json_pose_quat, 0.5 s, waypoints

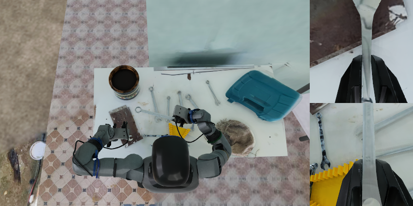R 245 -47 66, 16 69 -71, 96 -28 -6, 15. L 162 245 25, -2 -14 -99, -100 3 1, 10. Camera -24 59 1109, 32 -1 -95, -3 -100 0
{"right": {"position": [0.245, -0.047, 0.066], "rotation": [0.249, -0.748, -0.544, -0.287], "gripper": 0.015}, "left": {"position": [0.162, 0.245, 0.025], "rotation": [0.054, 0.697, -0.714, 0.044], "gripper": 0.010}}

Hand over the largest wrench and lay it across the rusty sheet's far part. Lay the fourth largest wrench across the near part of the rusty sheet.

{"right": {"position": [0.250, -0.044, 0.076], "rotation": [0.241, -0.737, -0.553, -0.304], "gripper": 0.000}, "left": {"position": [0.162, 0.245, 0.016], "rotation": [0.053, 0.701, -0.710, 0.042], "gripper": 0.027}}
